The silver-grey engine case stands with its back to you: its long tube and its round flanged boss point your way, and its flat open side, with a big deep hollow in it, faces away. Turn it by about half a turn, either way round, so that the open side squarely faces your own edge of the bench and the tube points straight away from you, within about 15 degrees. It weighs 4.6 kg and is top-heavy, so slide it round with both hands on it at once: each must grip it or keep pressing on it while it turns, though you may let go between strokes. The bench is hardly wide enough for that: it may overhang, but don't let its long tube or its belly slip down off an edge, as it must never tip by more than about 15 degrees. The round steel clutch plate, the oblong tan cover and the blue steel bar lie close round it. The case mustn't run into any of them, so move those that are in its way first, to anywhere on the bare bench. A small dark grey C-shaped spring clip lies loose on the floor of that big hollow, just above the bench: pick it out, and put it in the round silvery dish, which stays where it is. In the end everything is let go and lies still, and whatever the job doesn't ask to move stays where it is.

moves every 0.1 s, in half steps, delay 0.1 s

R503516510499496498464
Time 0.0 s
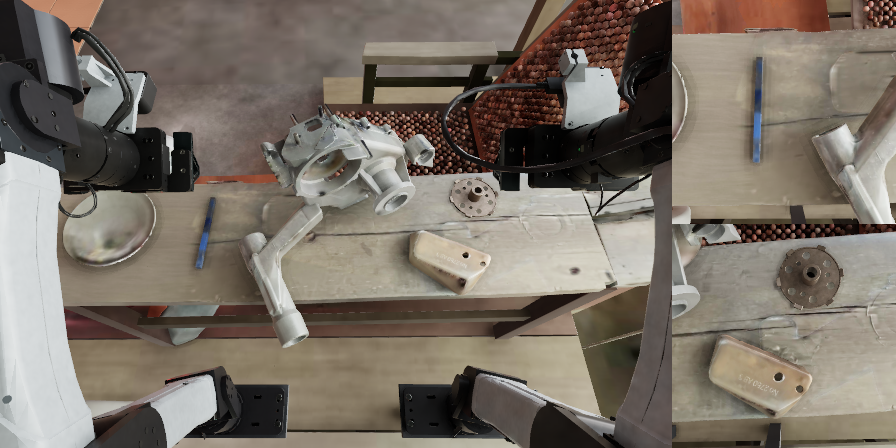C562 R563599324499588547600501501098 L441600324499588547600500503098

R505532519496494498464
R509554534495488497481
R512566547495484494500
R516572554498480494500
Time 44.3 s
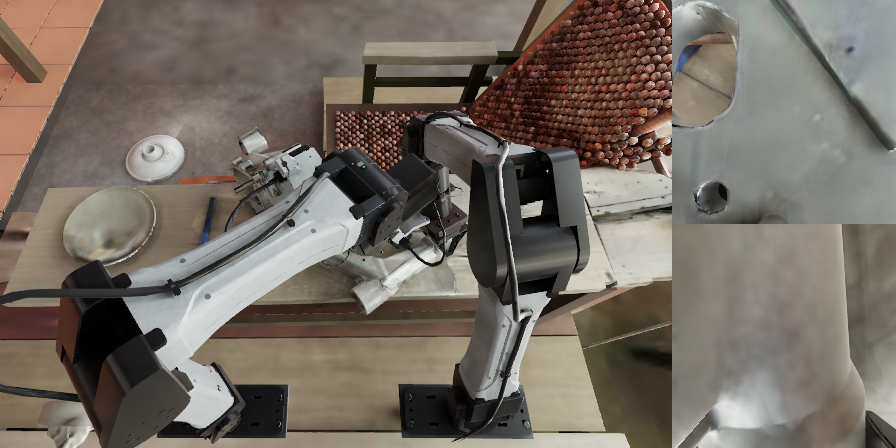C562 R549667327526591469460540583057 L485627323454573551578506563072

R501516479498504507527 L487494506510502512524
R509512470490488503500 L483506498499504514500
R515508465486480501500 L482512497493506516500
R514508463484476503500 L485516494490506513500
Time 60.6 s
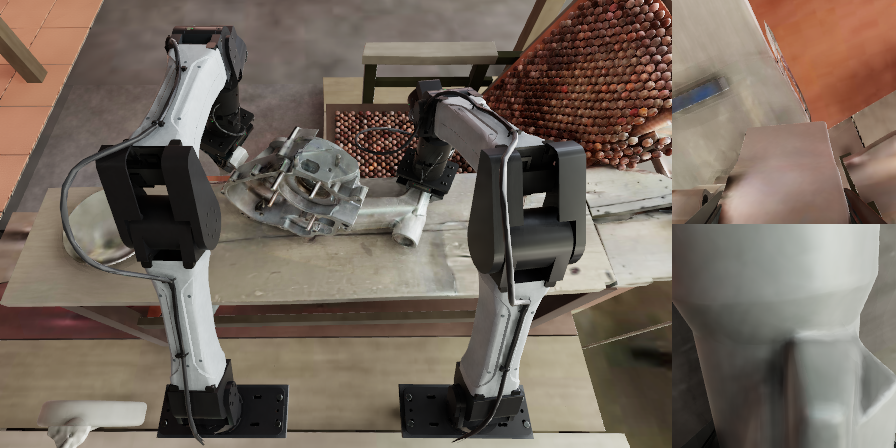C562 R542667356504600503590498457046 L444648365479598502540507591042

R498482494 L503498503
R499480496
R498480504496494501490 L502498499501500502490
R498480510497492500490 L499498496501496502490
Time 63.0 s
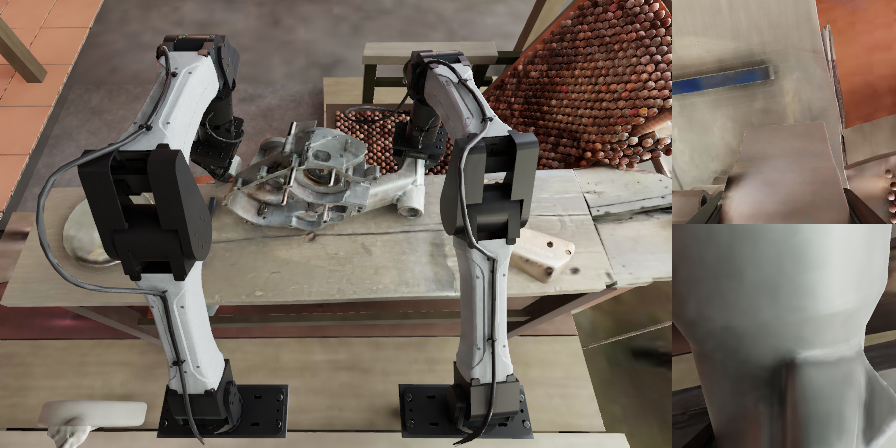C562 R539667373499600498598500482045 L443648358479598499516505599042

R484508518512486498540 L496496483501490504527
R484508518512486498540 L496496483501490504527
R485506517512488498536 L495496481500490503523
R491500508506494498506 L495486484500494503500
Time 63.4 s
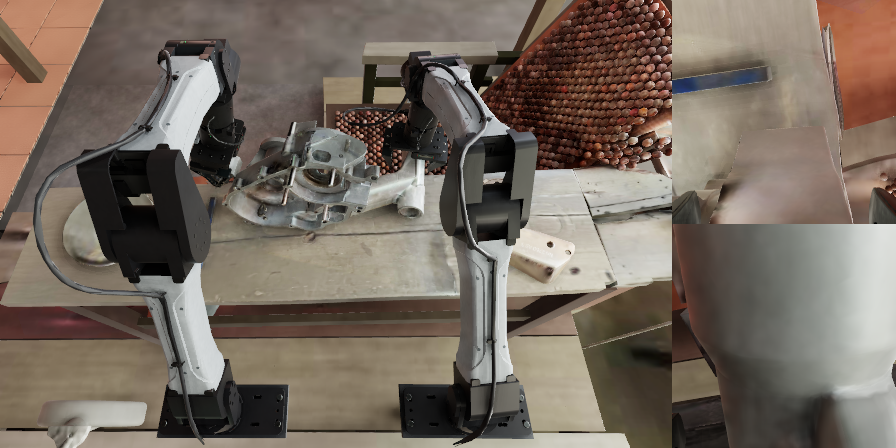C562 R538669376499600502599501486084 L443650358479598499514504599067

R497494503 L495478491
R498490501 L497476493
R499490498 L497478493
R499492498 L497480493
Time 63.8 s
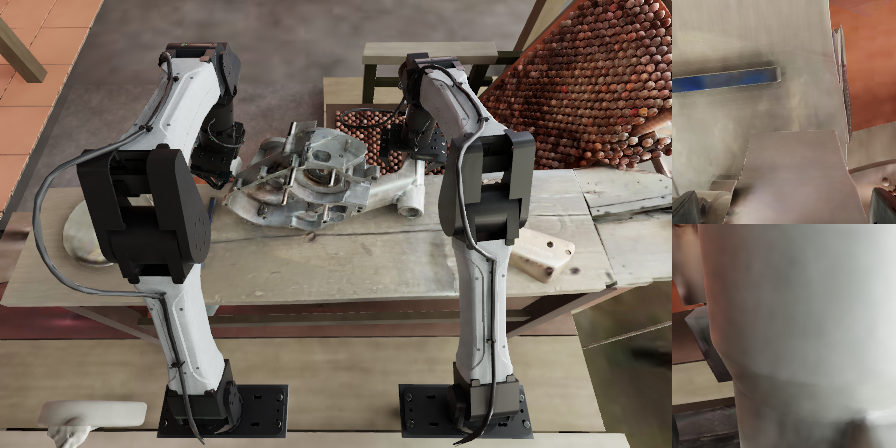C562 R537669376499600503599502487087 L442649357478598499511504599068

R500492497 L498488494
R502492499
R504492499
R503490500
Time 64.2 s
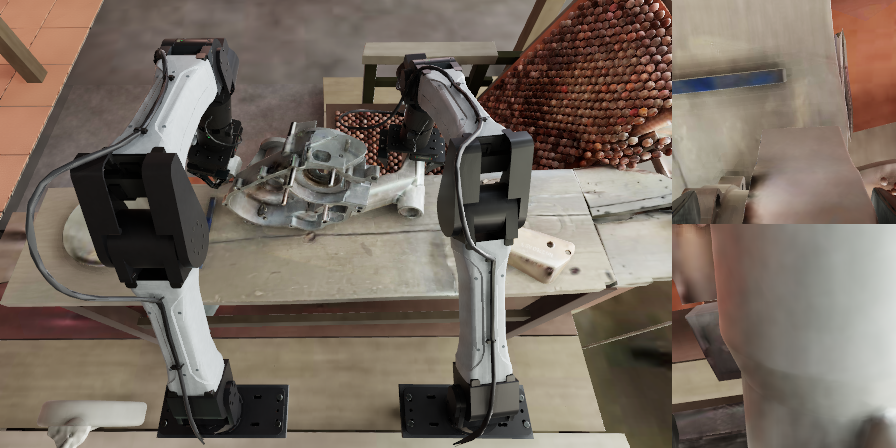C562 R536670376500600503599501488087 L442647356477597499511504599068

R503490500
R501490502 L500502503
R500492500 L500502503
R500496500
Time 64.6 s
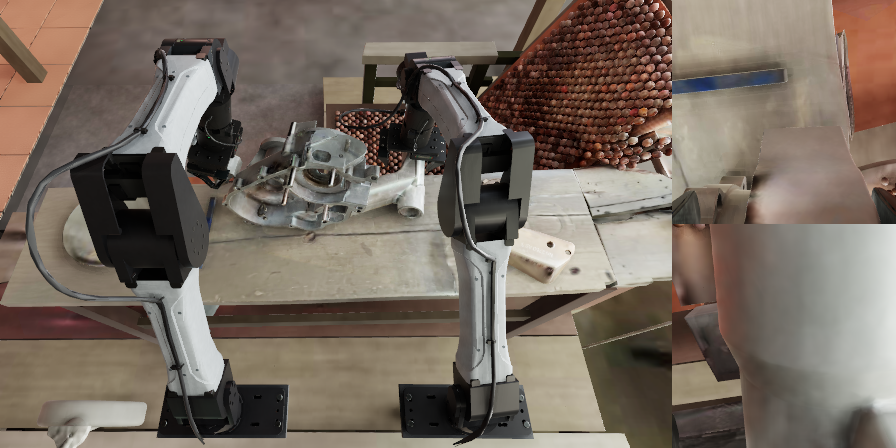C562 R537669376500600504599500488087 L442647356477597499511504599068

L501502504
hold
hold
hold
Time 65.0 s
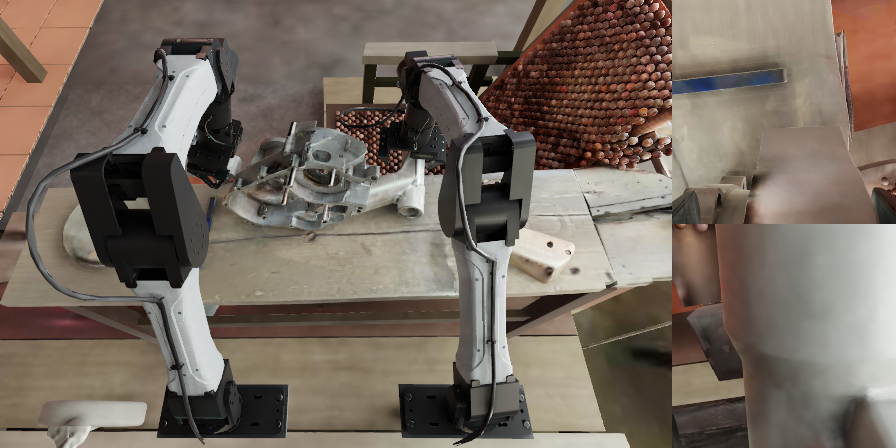C562 R537668376500600504599501488087 L442647356477597499511504599068

hold
L501504502
L500504500
L500504500
R506500498500500500460 L503506503498500501460
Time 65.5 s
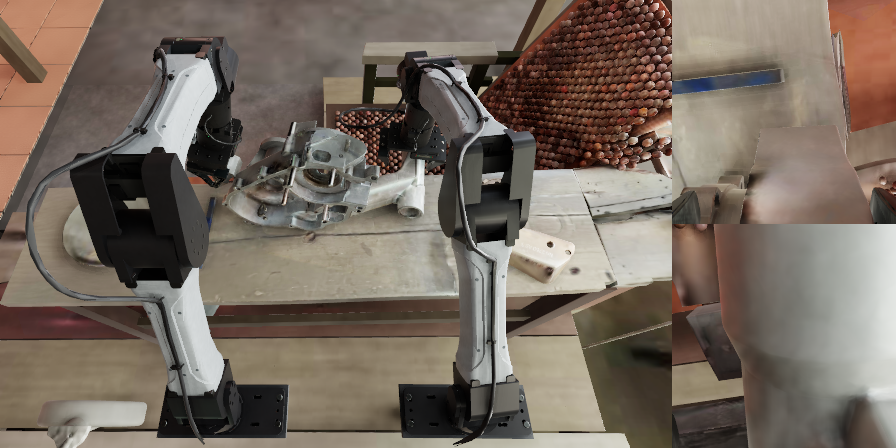C562 R537668376500600504599501488087 L442647357477597500511503599068

R512502496500500500460 L507506505498500501460
R512500496500500500460 L503508500497500500460
R500496500501498504460 L502506490494500502460
R498482504502496506460 L504506492494500502460
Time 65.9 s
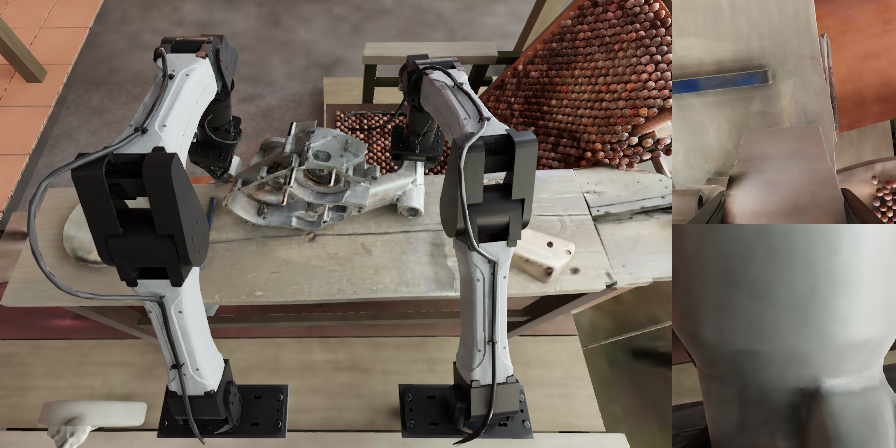C562 R539669375503600503599498487045 L442647358477597502512501599042

R498468504502496506460 L502506490494500502460
R495462507502496506460 L502504490
R495456509504496505490 L502504490
R493456513504494505490 L501504489496496501490
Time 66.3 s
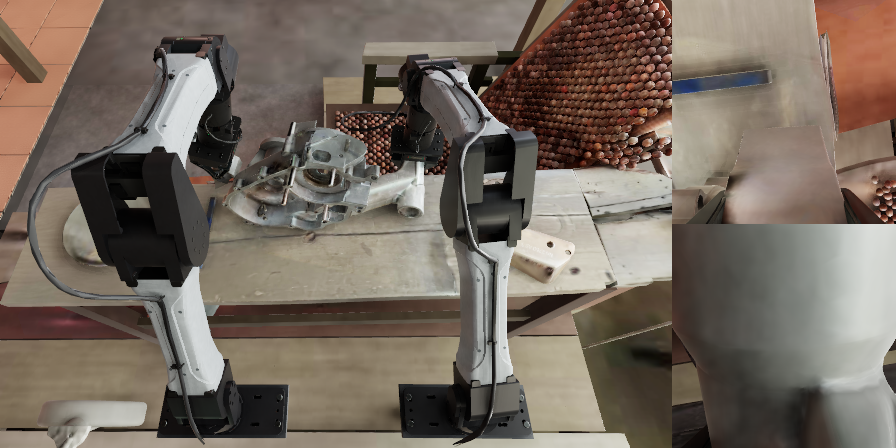C562 R539669375503600503599498487045 L442647358477597502512501599042

R493458516504492505490 L501504486496496501490
R489458522505490506490 L500504484496492501490
R487458526507488505490 L501504482496490501490
R485458530508486507490 L501504479496488501490
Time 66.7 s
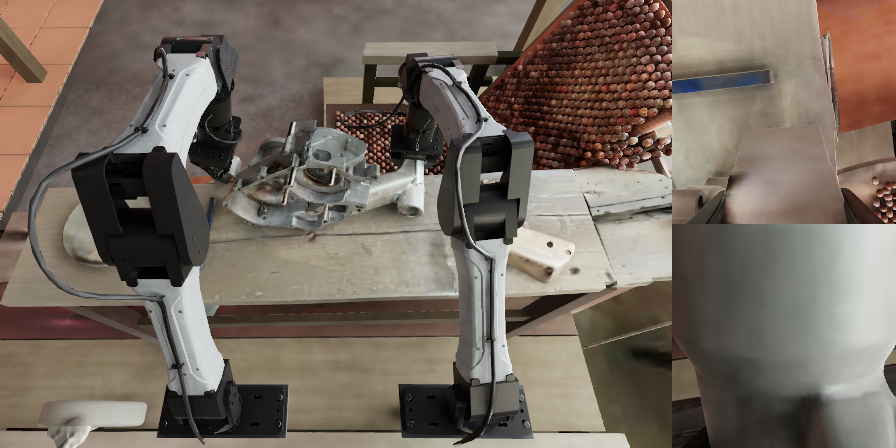C562 R539669375503600500599497488045 L442647358477597501511501599042

R485458533508484507490 L500504477496488501490
R484458531509484505490 L500504477496488501490
R483458529509486505490 L500504477496488501490
R485462525512486506490 L499504480497490500490
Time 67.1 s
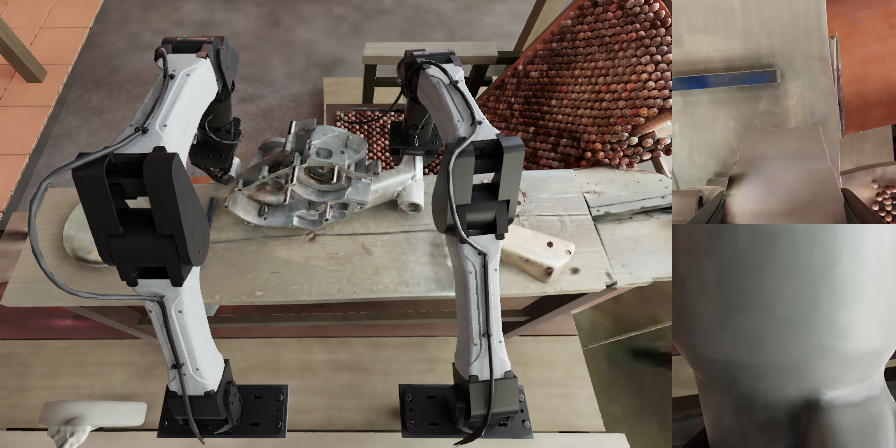C562 R538669378502600499600497491045 L442647357477597500508502600042

R485466523512488506490 L499504480497490500490
R486472521512490506490 L499504480497492500490
R486478521512488506490 L499504480497492500490
R487484519512490506490 L499506483497492500490
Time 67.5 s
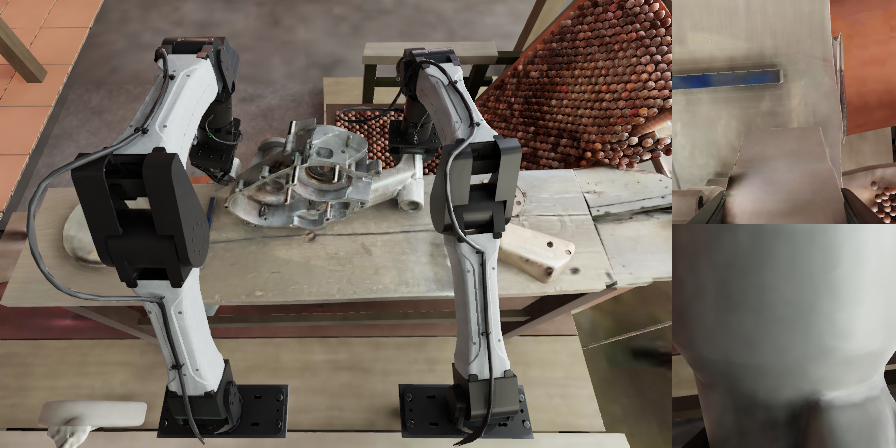C562 R538669378502600499600498492045 L442647357477597500506502600042

R487490516509490505490 L500506484496494498490
R489496514509492505490 L500506487496494498490
R489496512507492505490 L500506487496494498490
R489496512507492505540 L500506487494496499527
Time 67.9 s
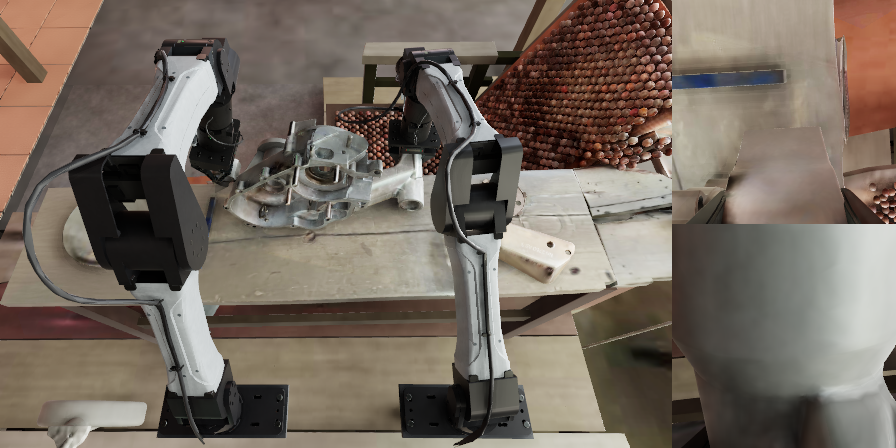C562 R537669379502600501600498493045 L442647356476597500506501600042

R489496512505492503540 L500506487496496498527
R490496510504492505537 L500506490496496498524
R489496506504494505506 L500496513
R489496506504496505500 L500494513503504497500
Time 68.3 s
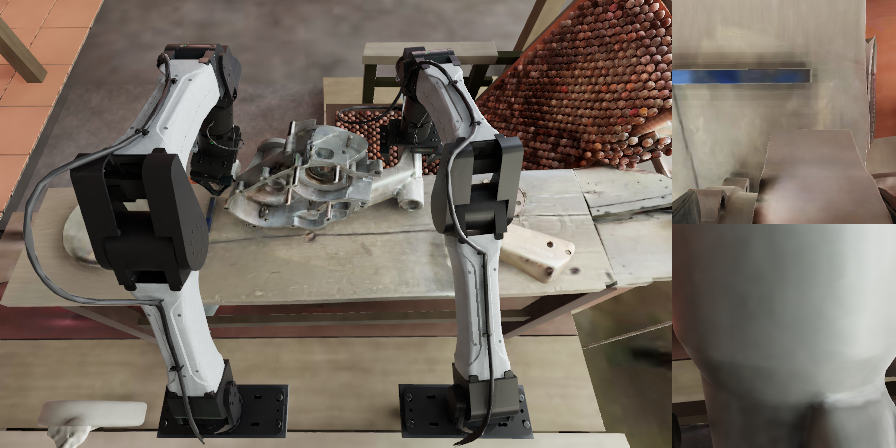C562 R537669380502600503600498495086 L442648353476597495501505600067

R492496506 L500494513503506497500
R493496503 L500494513503506497500
R496498501 L500496513503506497500
L503498513504504499500
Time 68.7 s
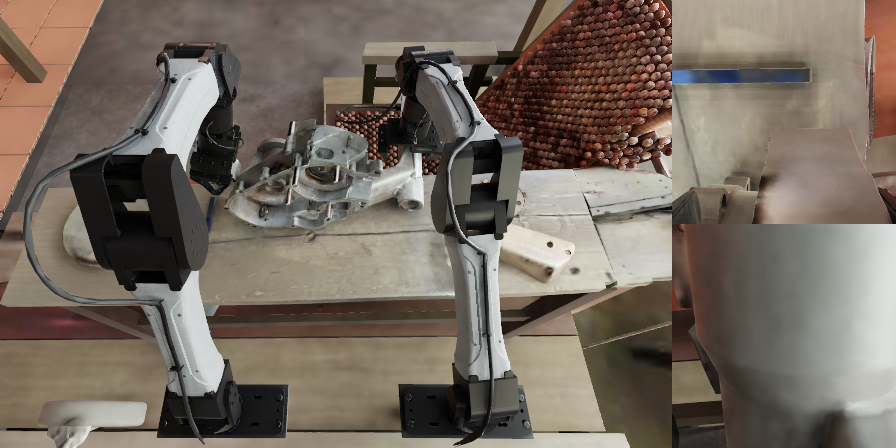C562 R536669380500600504600500496087 L442647353476597495502505600067

L503500513
L502502512
L500502510
L499502508
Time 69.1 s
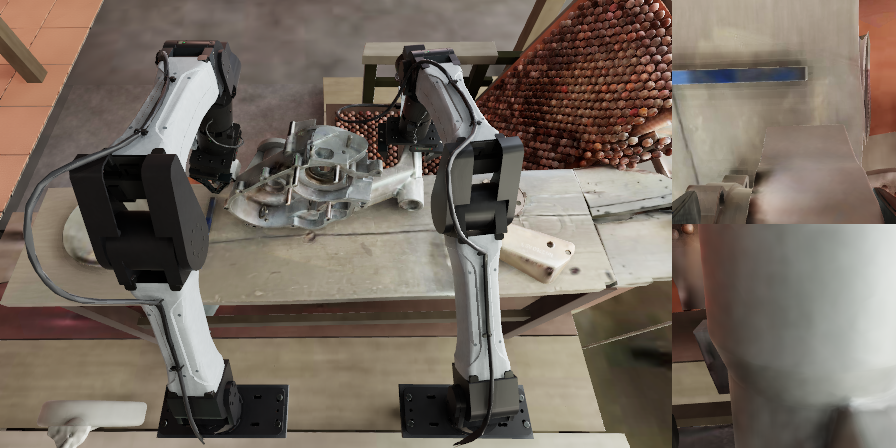C562 R536669381500600504600501496087 L442647354477597496503505600067

L501502507
L501502504
hold
hold
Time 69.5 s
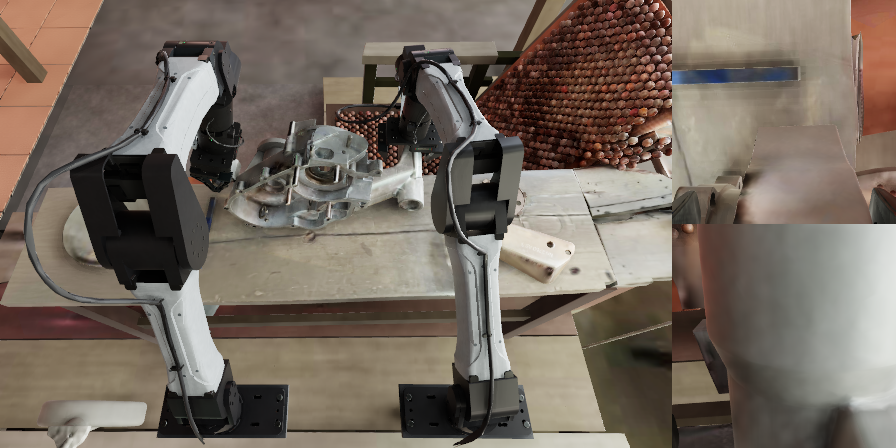C562 R536669380500600504600501496087 L442647355477597498504503600067

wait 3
R500486497 L500480497500502500500
R501472492 L502462499500506500500
R500436484 L504424492501512504500
R500402477 L506396482501520507500
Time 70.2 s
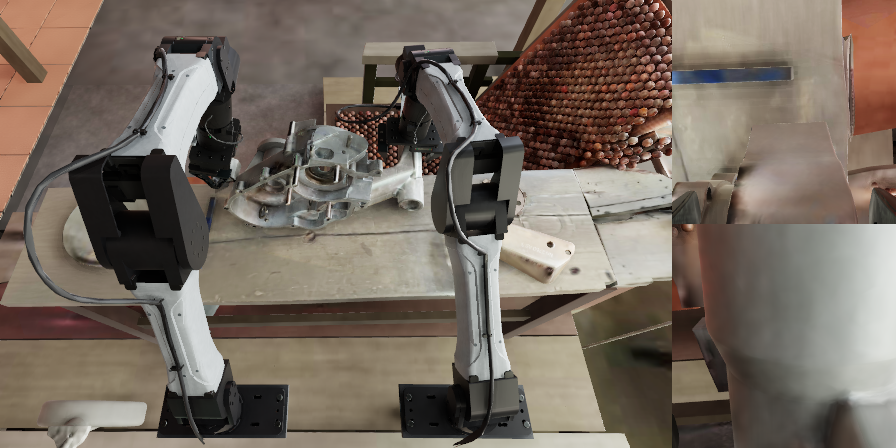C562 R536668380500600504600500496087 L442644356477597500504501600067

R501388473504500499500 L507418445500526513500
R504390466507500499500 L508446414499532518500
R505412462504500499500 L505466401499532521500
R512434457510498500500 L502466413509534524500
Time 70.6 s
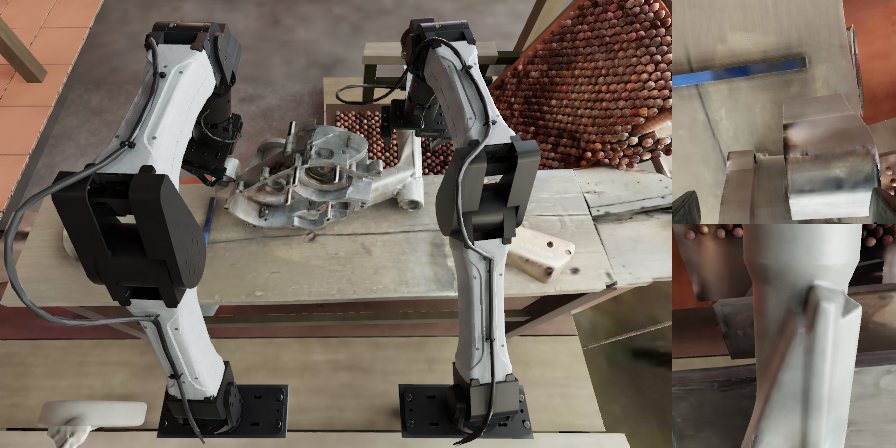C562 R536651377499600509600501497087 L445636348473596501516504599067

R515452455516498497500 L499470426515534524500
R517462461520496496500 L497478430513534523500
R519448482534496498500 L500478433517536525469
R522442492542496497500 L506482434519540526469
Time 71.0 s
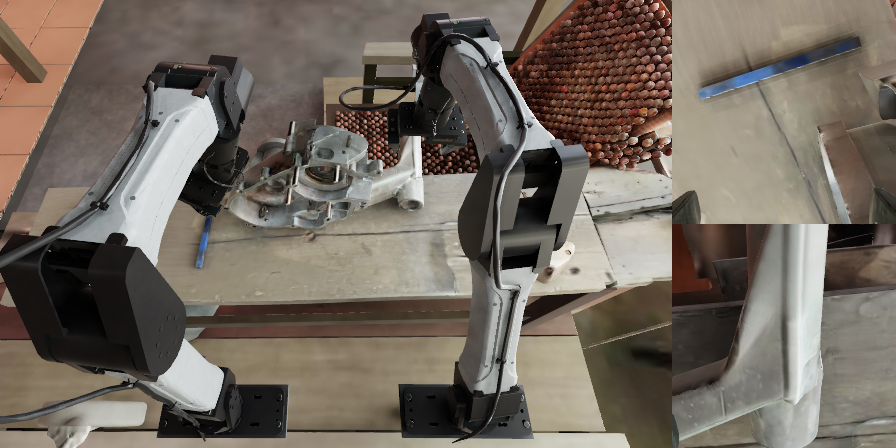C562 R538642366498599513600502498087 L447634333466594508533504594060

R520460499533496496500 L503484453518532522484
R519470511527498496500 L507492471520532522500
R515482519523498497500 L513502484523534525500
R515498516512500496500 L523516487524540527500
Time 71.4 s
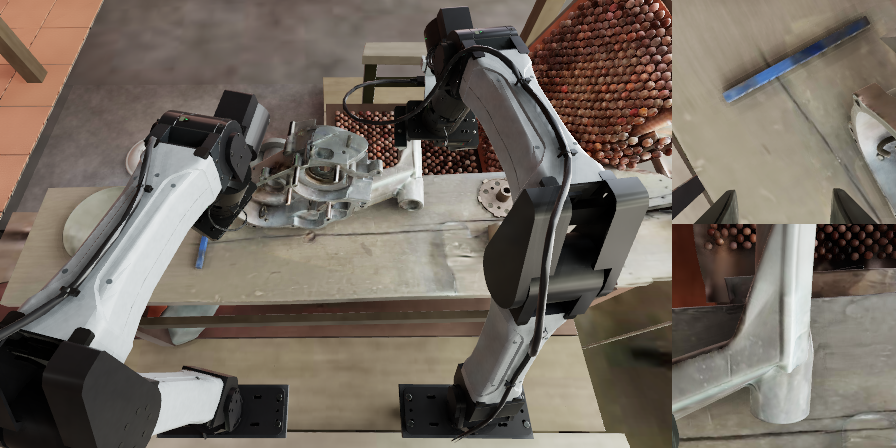C562 R539634362497596528600503501087 L449634323461590520549502587037

R514500514509500495500 L530514496529544526500
R514498520507502497500 L528510509533542525500
R514500517506502495500 L528510513536540525500
R514500514505502496500 L527510517536538525500
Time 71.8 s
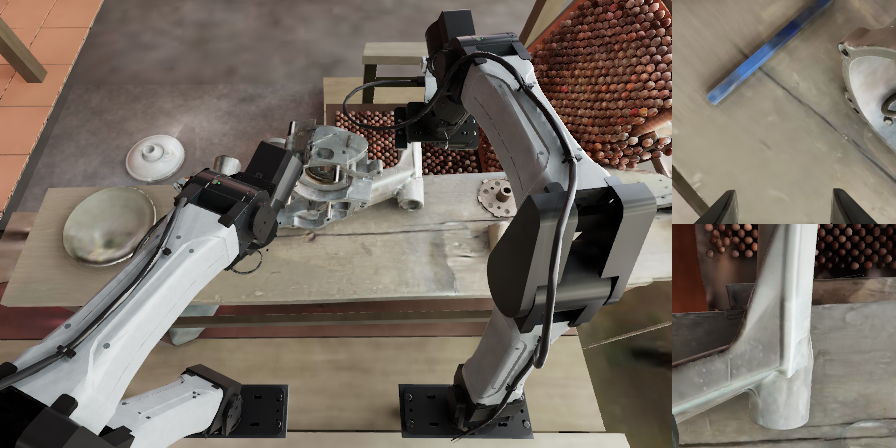C562 R539634362497595530600503502087 L455640319458583536569503572037

R514500511505502496500 L524508520534536524500
R513500510 L519504523535532521500
R511502507 L517502525535530521500
R505502503 L514500527535528518500
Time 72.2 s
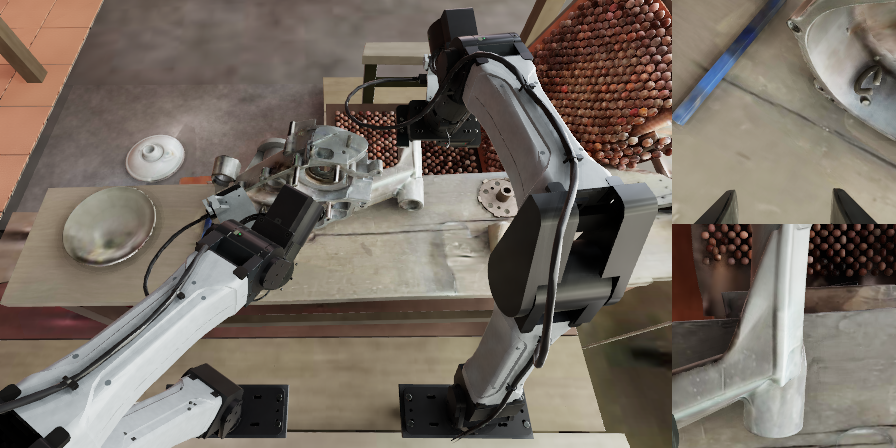C562 R540634364498595532600502501087 L460646319459575553582504557037

L511498530535526518500
L508496532534524516500
L506492533533522515500
L506492533533522515500
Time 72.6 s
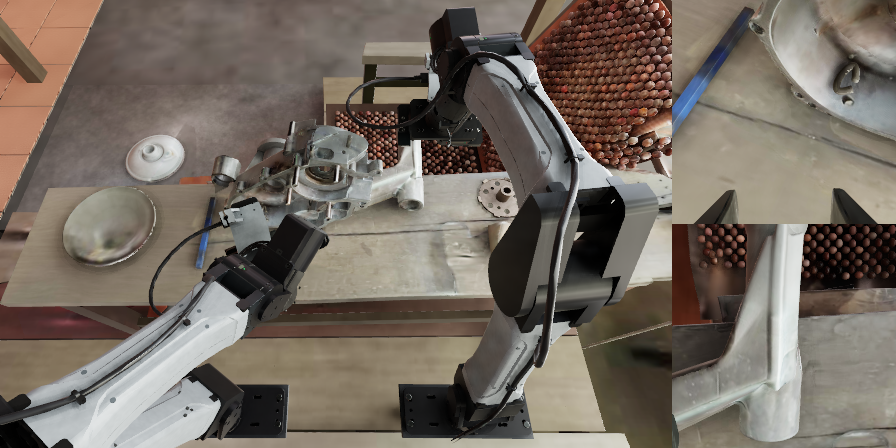C562 R540634364499594533600501501087 L461651320462566565589508545037

L506490533533520515500
L506490533533520512500
L508488535533520512500
L508488535534520511500
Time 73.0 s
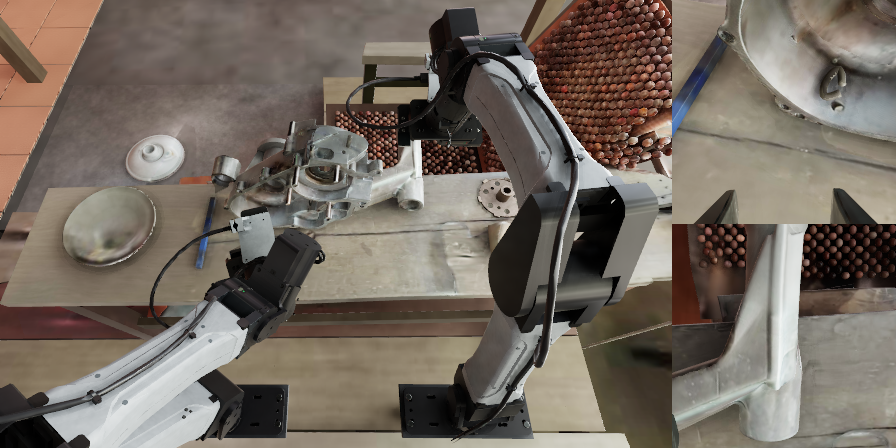C562 R540634364499594533600501501087 L461655322465558574593512534037

L508486535534520511500
L506486533532516508500
L506482533531514506500
L510480531530512502500
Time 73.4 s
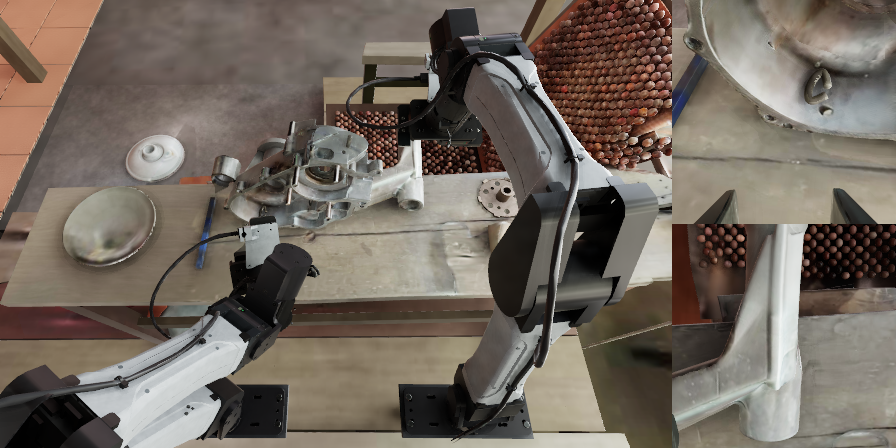C562 R540634364499594533600501501087 L461659325469549581595517525037

L510480528528512500500
L509480524526508497500
L509480524525506495500
L508480522525504493500
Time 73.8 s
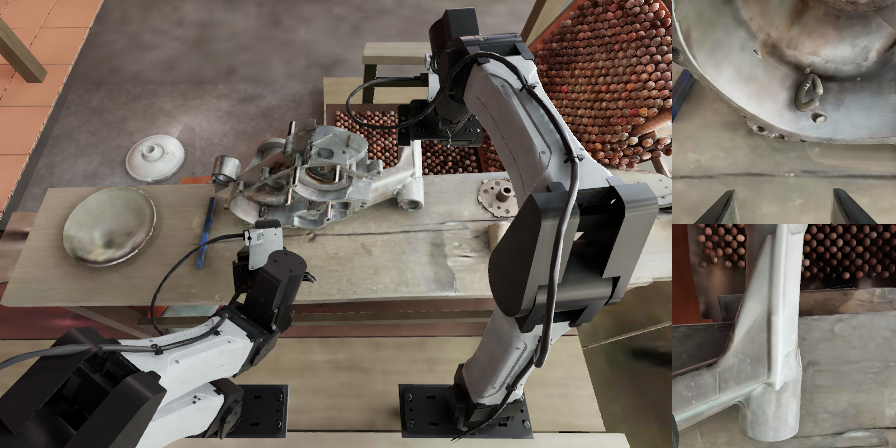C562 R540634364499594533600501501087 L462662327472544585596520521037

L505482519522502492500
L503482516522502492500
L505480516521502491500
L503480513519502492500
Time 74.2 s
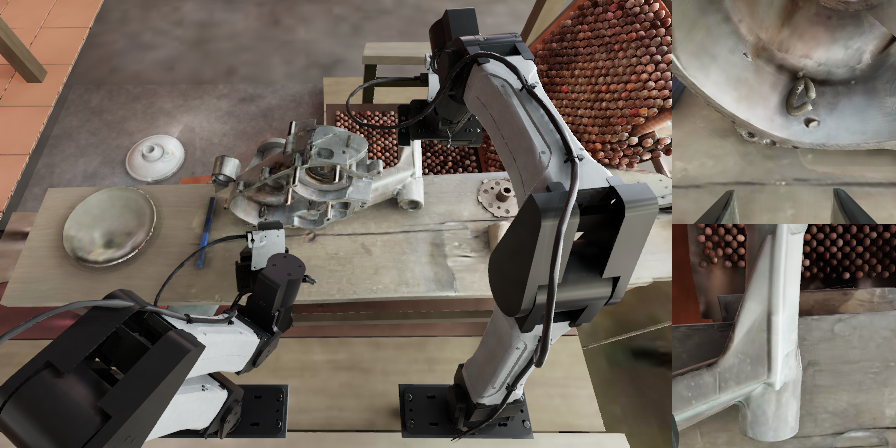C562 R540634364499594533600501501087 L462664328473541587596520520037

L503476513519500492500
L502474512517500492500
L502476509515500493500
L499476506512500493500
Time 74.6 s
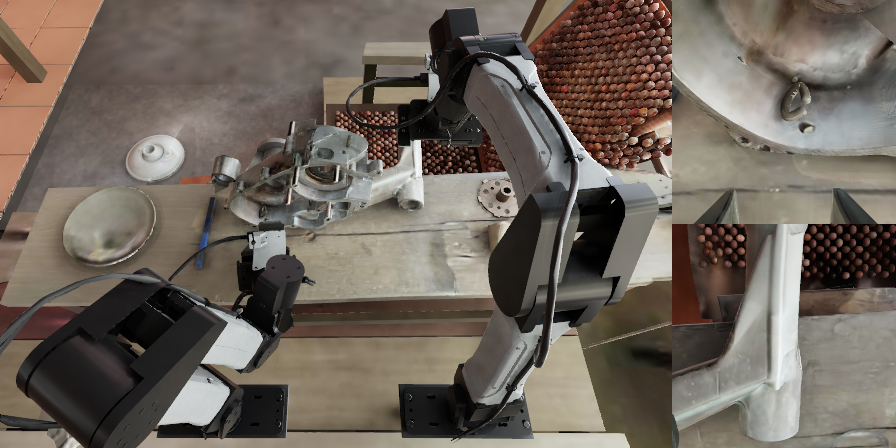C562 R540634364499594533600501501087 L463664329474538589596519520037

L498480504511500494500
L498482504511500494500
L500482503509500495500
L503484503509500495500
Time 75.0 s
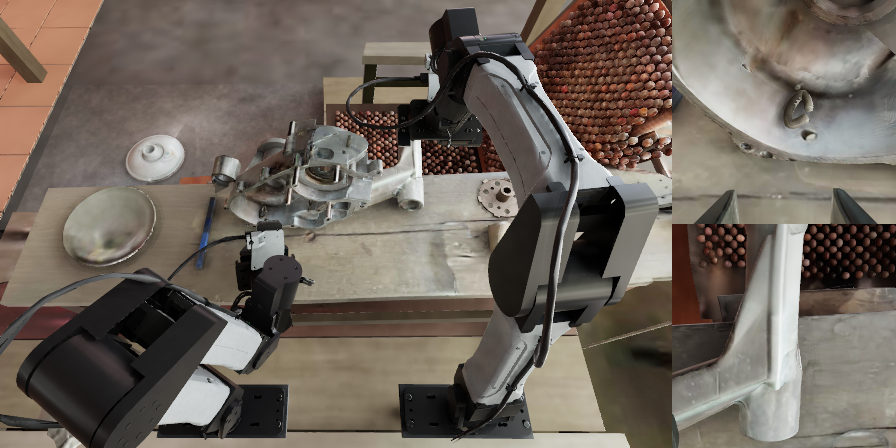C562 R540634364499594533600501501087 L462663329474536589596517521037

L503490503
L501494502
hold
hold
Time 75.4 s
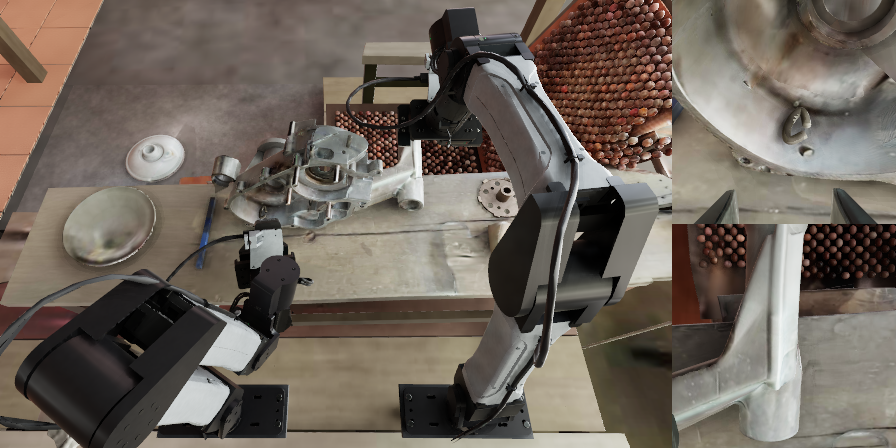C562 R540634364499594533600501501087 L463661330475534591597514522037

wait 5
L498502501497502503500
L498502504
L496502508497506505500
L496502514496508508500
L497502518496510508500
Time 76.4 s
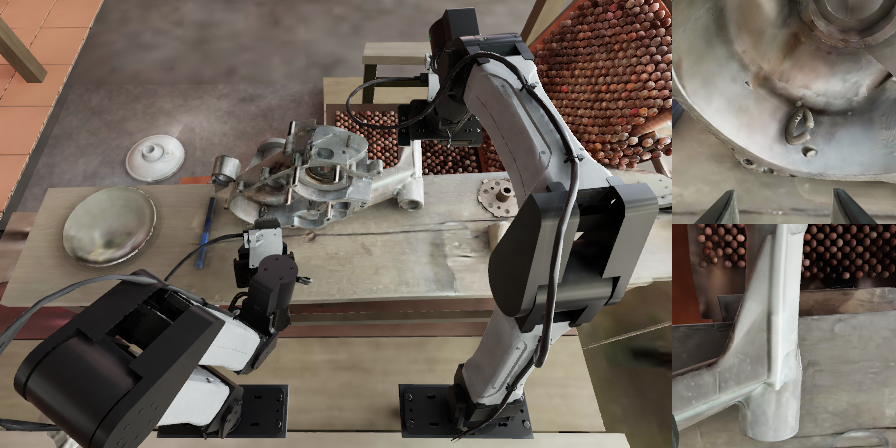C562 R540634364499594533600501501087 L462661330475534591596516521037

L500500523498512510500
L502500524498514510500
L504496527498516510500
L507492531499516508500
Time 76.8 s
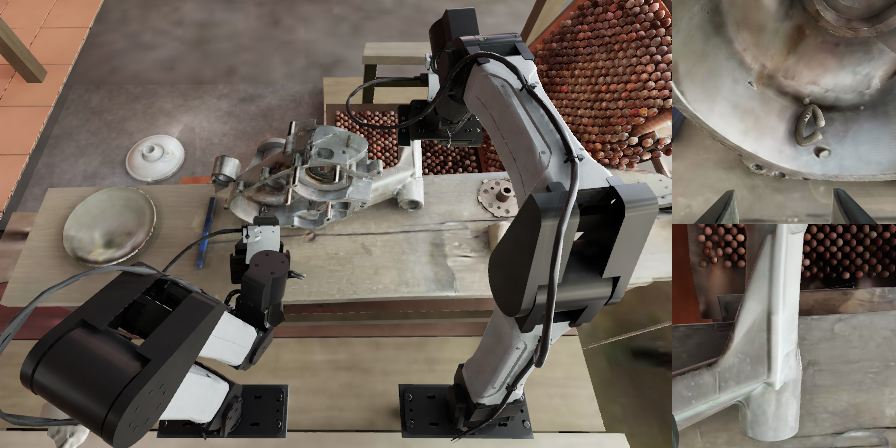C562 R540634364499594533600501501087 L460663332476536590596522516037

L508490532501516507500
L509490534501516507500
L508492532501516507500
L511496535501514507500
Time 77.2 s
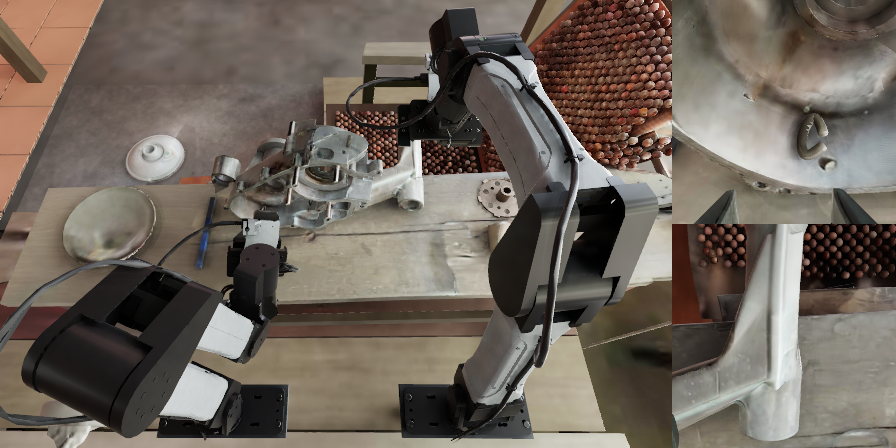C562 R540634364499594533600501501087 L459663335480537591596528510037

L510498538501510504500
L513504541500508503500
L513504541502504499500
L513508541500502497500
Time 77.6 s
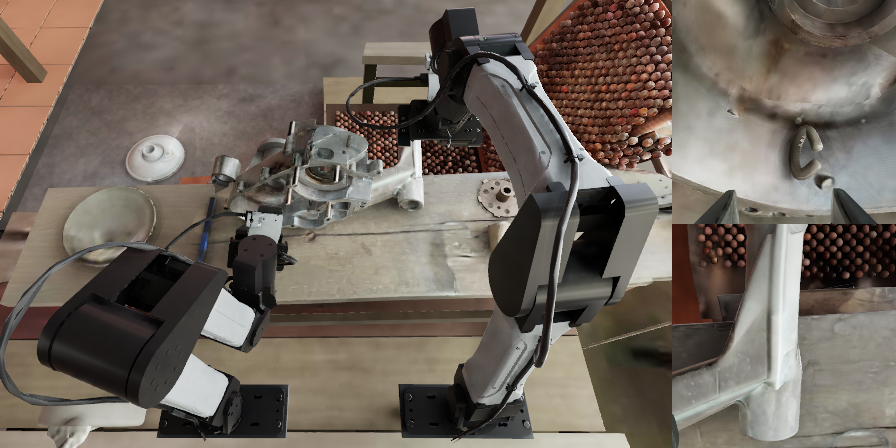C562 R540634364499594533600501501087 L459665339482539590595531506037

L511508540
L508502532
L505502529502500496500
L503502526
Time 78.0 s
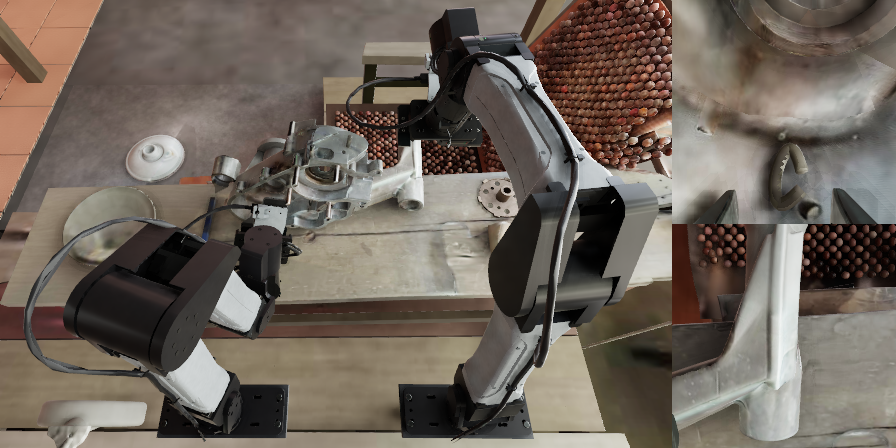C562 R540634364499594533600501501087 L461667343482541590595531505037

L504504527
L505504522
L501508517
L499512514
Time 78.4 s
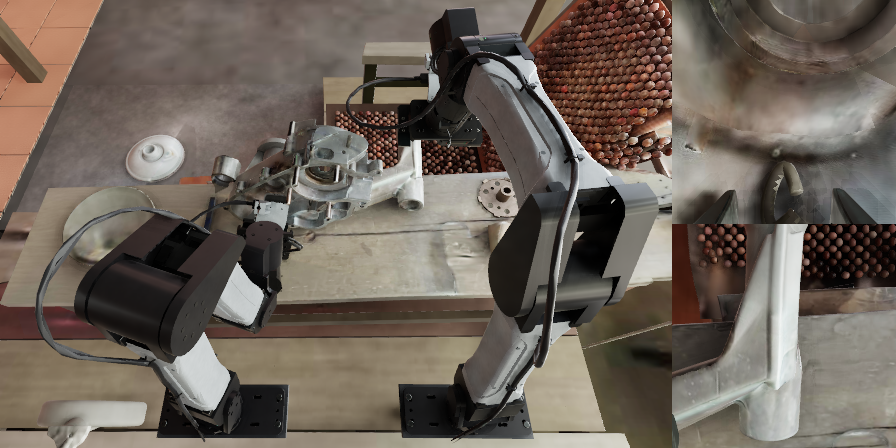C562 R540634364499595533600501501087 L461668345483540590595530505037

L499514514
L498516510
L496518508
L497518505493500501486
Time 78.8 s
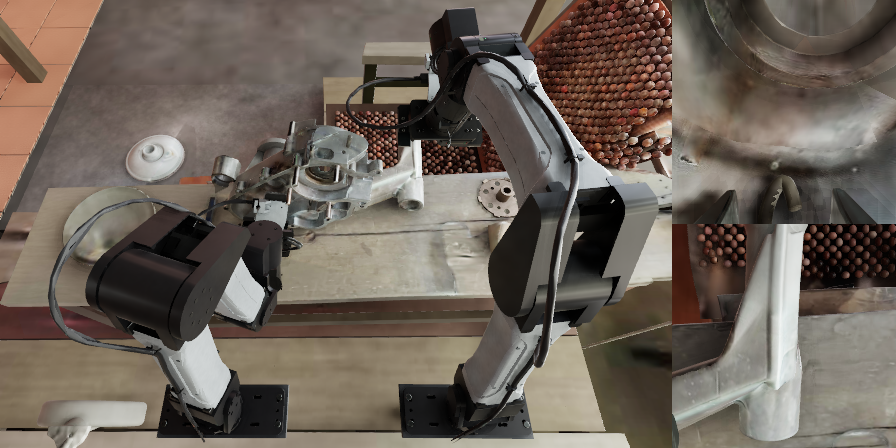C562 R540634364499595533600501501087 L461668347483538591596529506037

L495518504493500501486
L497518503493500501492
L497516503493500501500
L497516503493500501500
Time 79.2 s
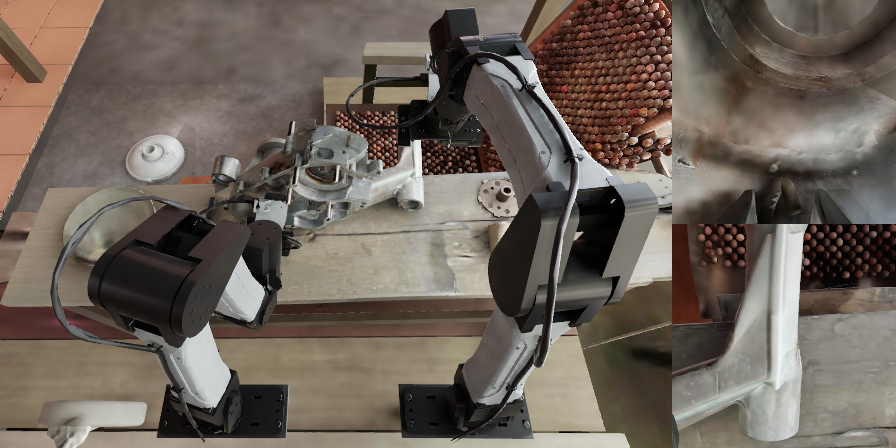C562 R540634364499595533600501501087 L461668347484538591596529505023

L497516500494500502500
L497516497494500502500
L499516496494500502500
L499516493493500503500
